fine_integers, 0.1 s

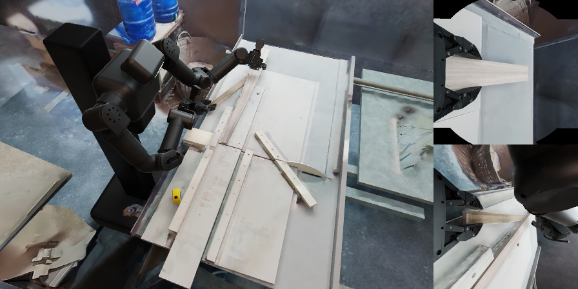R 217 351 21, 34 82 -45, 93 -38 0, 36. L 379 768 36, 1 71 -70, 100 -1 0, 67. Camera 616 -721 1112, -20 58 -79, 94 33 0
21735,35068,2070,-18867,-12696,-11584,3645,37937,76788,3606,-17671,-17419,-7416,6706

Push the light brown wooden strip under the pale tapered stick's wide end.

21733,35054,1956,-18875,-12705,-11579,4996,37871,76891,3602,-17708,-17473,-7390,9178
